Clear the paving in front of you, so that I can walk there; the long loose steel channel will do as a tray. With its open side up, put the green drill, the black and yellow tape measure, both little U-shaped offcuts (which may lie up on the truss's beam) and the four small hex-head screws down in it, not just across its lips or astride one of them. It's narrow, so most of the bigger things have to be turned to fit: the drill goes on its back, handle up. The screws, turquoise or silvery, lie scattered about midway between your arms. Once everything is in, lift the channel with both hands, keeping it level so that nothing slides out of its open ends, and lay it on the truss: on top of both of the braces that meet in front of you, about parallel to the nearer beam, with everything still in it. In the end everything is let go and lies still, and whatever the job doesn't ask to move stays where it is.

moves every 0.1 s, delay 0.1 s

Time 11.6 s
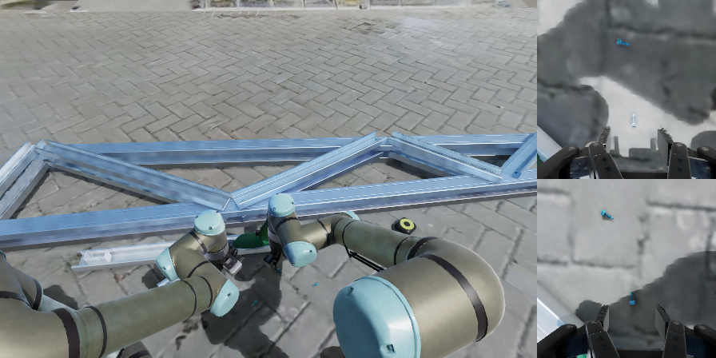C545 R509733375500600500436500423057 L461733363500600500436500423057

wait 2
R500510500500500500495 L500510500500500500495
R500519500500500500495 L499519500500500500495
R500528499500500500490 L498527500500500500490
R500529499500500500494 L498528499500500500494
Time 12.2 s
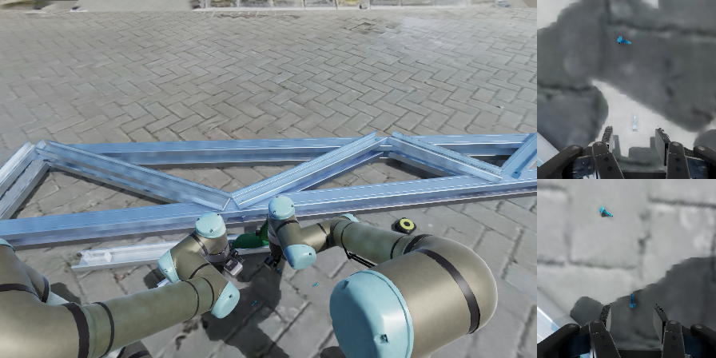C545 R509737375500600500436500423052 L461737363500600500436501423051

R500525499500500500495 L498525499500500501495
R500520500 L499520499
R500512500500500500460 L500512500500500500460
R500508499500500500460 L500508500500500500460
